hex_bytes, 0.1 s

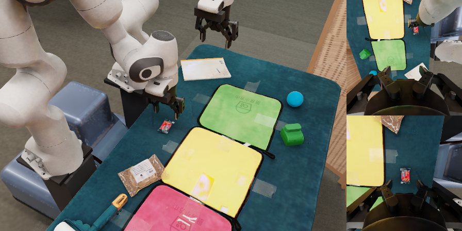R -25 827 805, 2 100 -2, -90 2 43, 72. L 145 594 916, 2 100 2, -86 1 52, 85. Camera 904, 0 72 69, 100 0 0

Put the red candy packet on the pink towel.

806800854800800800254800800800800800800002
